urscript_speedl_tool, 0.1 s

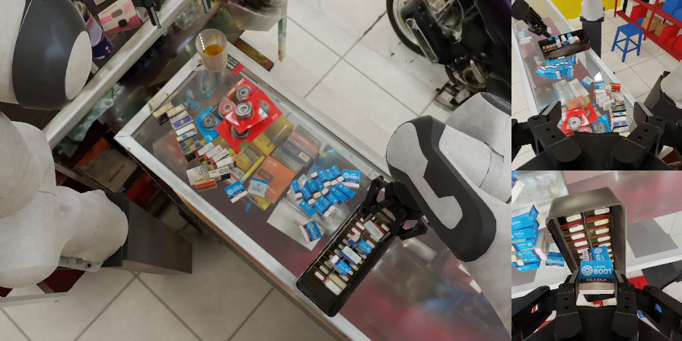R 245 831 118, -34 84 -42, 62 -13 -77, 38. L -134 655 475, 27 63 -73, -94 0 -35, 85. Camera 968, 0 96 27, 100 0 0

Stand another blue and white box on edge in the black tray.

speedl(in_tool([0.027, 0.011, 0.006, 0.00, -0.29, -0.25]), a=5) # right
rq_move(255) # right
speedl(in_tool([0.000, 0.000, 0.000, 0.00, 0.00, 0.00]), a=5) # left
rq_move(0) # left
